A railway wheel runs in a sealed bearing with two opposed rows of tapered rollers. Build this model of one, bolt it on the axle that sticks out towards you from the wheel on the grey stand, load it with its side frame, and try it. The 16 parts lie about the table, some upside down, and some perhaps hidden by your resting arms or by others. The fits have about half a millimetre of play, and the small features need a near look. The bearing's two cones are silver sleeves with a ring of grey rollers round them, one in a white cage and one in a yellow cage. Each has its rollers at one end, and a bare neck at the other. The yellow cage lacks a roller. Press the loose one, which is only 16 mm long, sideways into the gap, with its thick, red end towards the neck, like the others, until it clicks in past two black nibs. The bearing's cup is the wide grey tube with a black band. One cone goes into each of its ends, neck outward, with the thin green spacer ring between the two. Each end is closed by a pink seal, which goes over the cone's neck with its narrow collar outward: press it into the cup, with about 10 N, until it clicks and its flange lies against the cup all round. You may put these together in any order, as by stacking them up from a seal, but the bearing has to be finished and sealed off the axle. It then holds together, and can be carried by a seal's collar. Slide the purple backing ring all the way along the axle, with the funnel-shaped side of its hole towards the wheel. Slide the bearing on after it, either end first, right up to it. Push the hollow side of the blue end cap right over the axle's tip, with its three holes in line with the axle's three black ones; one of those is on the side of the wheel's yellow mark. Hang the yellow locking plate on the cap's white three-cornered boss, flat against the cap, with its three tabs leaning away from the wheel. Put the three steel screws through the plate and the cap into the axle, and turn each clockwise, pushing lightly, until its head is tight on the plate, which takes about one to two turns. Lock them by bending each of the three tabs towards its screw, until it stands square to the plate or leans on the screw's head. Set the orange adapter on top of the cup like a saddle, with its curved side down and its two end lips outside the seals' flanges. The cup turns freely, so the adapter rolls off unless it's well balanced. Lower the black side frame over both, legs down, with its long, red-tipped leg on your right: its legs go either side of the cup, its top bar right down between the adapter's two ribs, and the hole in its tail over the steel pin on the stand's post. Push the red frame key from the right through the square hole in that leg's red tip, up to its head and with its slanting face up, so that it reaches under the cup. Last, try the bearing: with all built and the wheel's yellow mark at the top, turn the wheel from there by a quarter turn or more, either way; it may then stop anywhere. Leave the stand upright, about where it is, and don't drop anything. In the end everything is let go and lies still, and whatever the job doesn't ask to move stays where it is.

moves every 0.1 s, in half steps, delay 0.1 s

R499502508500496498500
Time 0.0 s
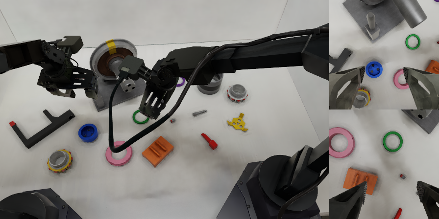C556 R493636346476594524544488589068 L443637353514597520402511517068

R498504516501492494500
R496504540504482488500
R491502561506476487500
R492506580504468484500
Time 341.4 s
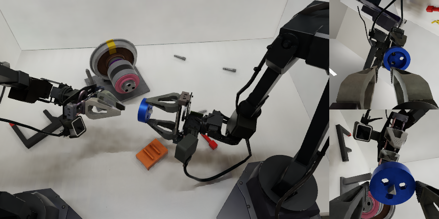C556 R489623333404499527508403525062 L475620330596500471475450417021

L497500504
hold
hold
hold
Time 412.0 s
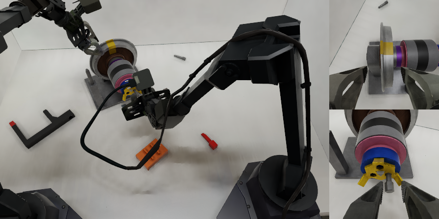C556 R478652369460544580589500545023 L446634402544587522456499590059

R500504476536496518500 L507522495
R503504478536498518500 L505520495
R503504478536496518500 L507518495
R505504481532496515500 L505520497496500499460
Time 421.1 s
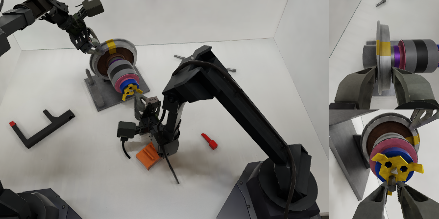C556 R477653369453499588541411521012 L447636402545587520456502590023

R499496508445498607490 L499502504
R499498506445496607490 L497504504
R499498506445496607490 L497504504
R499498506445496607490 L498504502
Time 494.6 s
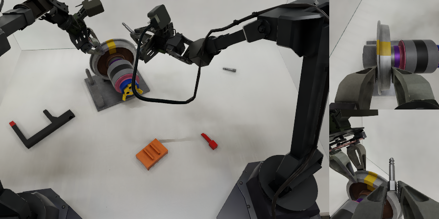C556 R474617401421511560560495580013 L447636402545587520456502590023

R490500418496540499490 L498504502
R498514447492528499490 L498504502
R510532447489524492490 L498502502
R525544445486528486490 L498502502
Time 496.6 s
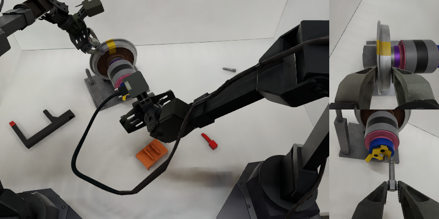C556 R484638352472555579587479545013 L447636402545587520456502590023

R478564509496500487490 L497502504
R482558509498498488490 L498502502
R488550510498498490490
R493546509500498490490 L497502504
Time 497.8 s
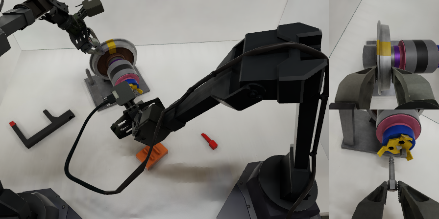C556 R477650353475559577586476546013 L447636402545587520456502590023

R507526505499500492490 L497502504
R507526505501500492490 L497502504
R507526507501498492490 L499504504
R507518507 L499502504
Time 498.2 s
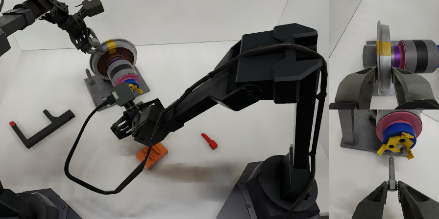C556 R478651353476560576585475546013 L447636402545587520456502590023

R503510505 L498502502
R502506500 L497502504
R502504498 L497502504
L497502504
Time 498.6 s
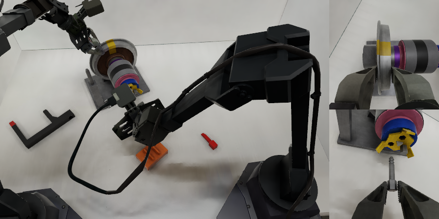C556 R478653354477560577585473546013 L447636402545587520456502590023

L499502504
hold
L498504502
L498502502
L499502504
L498504502
L497502504
L499502504
L497502504
L498504502
R497500508 L498502502
R494500513500502500490 L498504502
R490500515 L497502504
R487500516 L497502504
R487500516 L497504504
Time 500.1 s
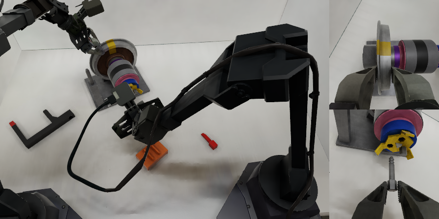C556 R478653356478560577585474545013 L447636402545587520456502590023

R487500518
R488498514 L497502504
R490498513 L497502504
R490498511
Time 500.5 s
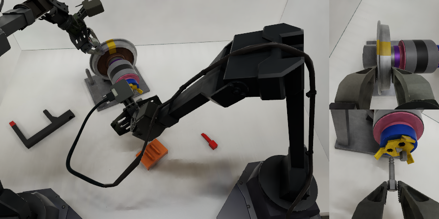C556 R477653358478560577585474545013 L447636402545587520456502590023

R491498507
R491498505 L499502504
R493500503 L497502504
R493500503
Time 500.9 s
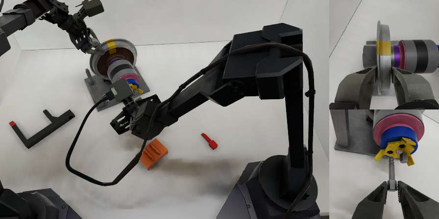C556 R476653358478560577585474545013 L447636402545587520456502590023

R495500503 L497502504
R495498503 L497502504
L499502504
L497502504
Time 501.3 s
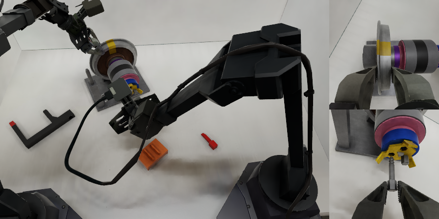C556 R475653359478560577585473545013 L447636402545587520456502590023

hold
L497502504
L498502502
L498504502
L497502504
L497502504
hold
L497502504
L498502502
L497502504
hold
L498502502
L497502504
L499502504
L497502504
L497502504
L497502504
hold
L497502504
hold
L498502502
L498504502
L497504504
L497502504
L500504502
L498502502
R500500502502502500490 L497504504
R499498506
R497500510 L497504504
R494498513 L497502504
R496498516 L498504502
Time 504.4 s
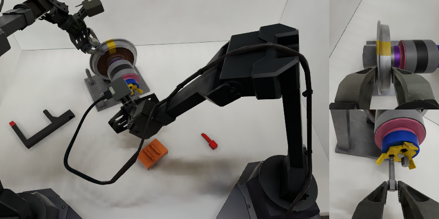C556 R475653359478560577585473545013 L447636402545587520456502590023

R496500514 L498502502
R497500508 L500504502
L497502504
L497502504
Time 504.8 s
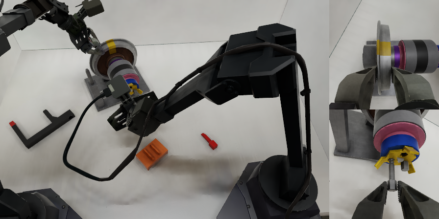C556 R474653361478559577586473544013 L447636402545587520456502590023

L497502504
hold
L498504502
L497502504
L497502504
hold
L499502504
L497502504
L498504502
L497502504
L497502504
hold
L497502504
R497498508 L497502504
R494502513
R493500517 L497502504
R492498515 L498504502
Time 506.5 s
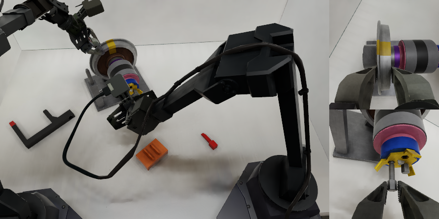C556 R474653362479559577586473544013 L447636402545587520456502590023

R492498515
R494498515 L498504502
R494498513 L497502504
R492498511 L497502504
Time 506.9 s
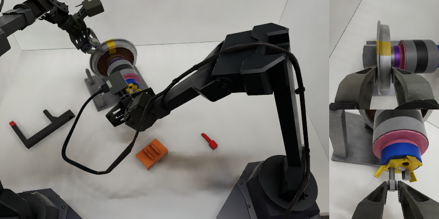C556 R472653365479560577585473544013 L447636402545587520456502590023

R495496507 L497502504
R498498502 L498502502
L498502502
L497502504
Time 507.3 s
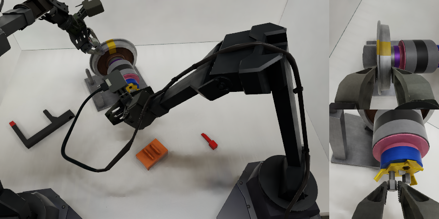C556 R472653366478560577585473544013 L447636402545587520456502590023

L497502504
L498502502
hold
L497504504
L497502504
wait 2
L498502502
L497502504
L498504502
L497502504
L497502504
L498504502
L498504502
L499502504
L498504502
L498504502
L497502504
R498498500500500500514 L498502502
R498500500500500500513 L497502504
R500498500500500500509
L498504502
L499502504
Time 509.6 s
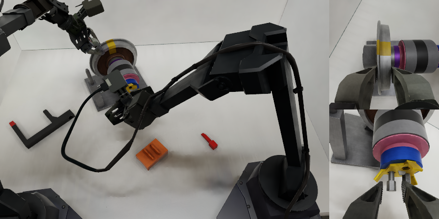C556 R472653366478560577585473544024 L447636402545587520456502590023

hold
R501498496 L500504502
R503498494 L498504502
R505496491505500505500 L497502504
R510496487511500510500 L497502504
R512500486518496517500 L498502502
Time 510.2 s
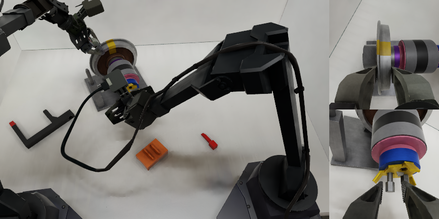C556 R472652366478558579587475543024 L447636402545587520456502590023

R509504483523494520500 L497502504
R504508484527490522500 L498504502
R505518483529490525500 L497502504
R505522483529488525500 L497502504
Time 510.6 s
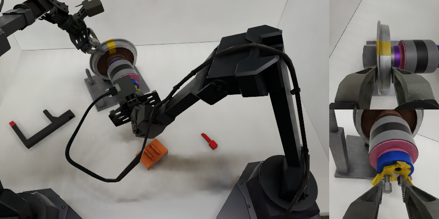C556 R473650366469541586590484541024 L447636402545587520456502590023

R507522483529488525500
R507520483529488525500 L497502504
R509520481529490525500 L498502502
R509520481525492522500 L498504502
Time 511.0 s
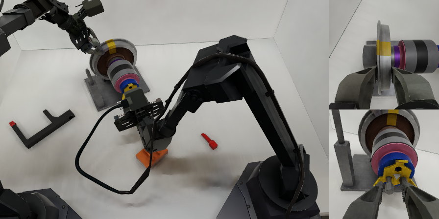C556 R473650365459518589590494543024 L447636402545587520456502590023

R509522479522492517500 L498504502
R509520483514494512500 L500504502
R504518486509494507500 L499502504
R502514490526496461500 L497502504
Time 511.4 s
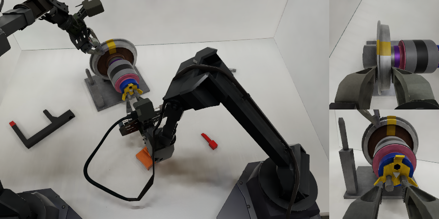C556 R474651364455501589589500545024 L447636402545587520456502590023

R503514492543500419500 L498504502
R505516493552502397500 L499502504
R503516492553502393500 L497502504
R502516490553500391500 L498502502
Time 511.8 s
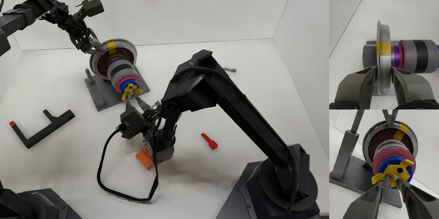C556 R474651363454499589571439536024 L447636402545587520456502590023

R502514490553500393500 L497502504
R502516490551502392500 L497502504
R502516490553502393500 L498502502
R502516490531500432500 L498504502
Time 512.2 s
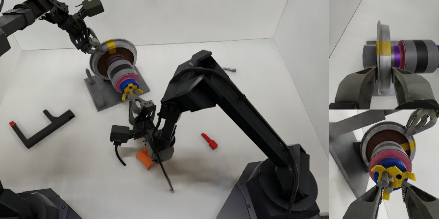C556 R473651363454499589520402509024 L447636402545587520456502590023

R503514490510498473500 L498502502
R503516492501498492500 L497502504
R503514494 L498502502
R505516493 L497502504
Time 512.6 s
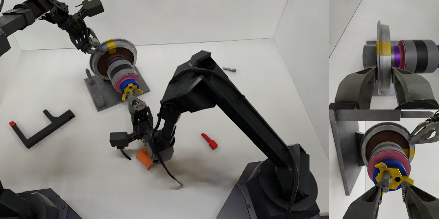C556 R473651363454499589501400500024 L447636402545587520456502590023

R505516493 L497502504
R503512494 L497502504
R501506494 L497502504
R503506496 L497502504
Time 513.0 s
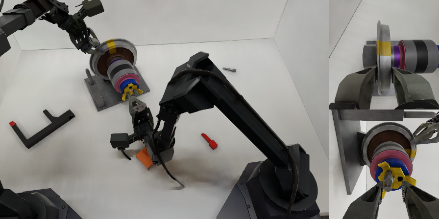C556 R473652363453500588499400500024 L447636402545587520456502590023

R503504496 L497502504
R502502498 L497502504
L499502504
L498502502
R502504500 L497502504
R502500500 L498504502
hold
L499502504
L497502504
